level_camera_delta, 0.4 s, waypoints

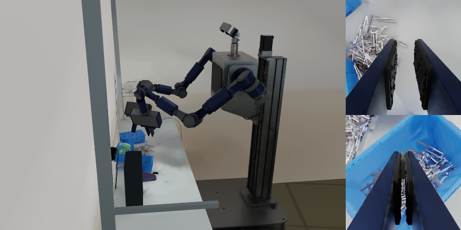R -240 783 1877, -19 81 -55, -94 0 33, 2. L -122 726 1695, 14 87 47, 95 2 -32, 15. Camera 858, 0 34 94, 100 0 0

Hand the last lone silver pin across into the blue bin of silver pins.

R498523500501500499498 L502503500500500499499
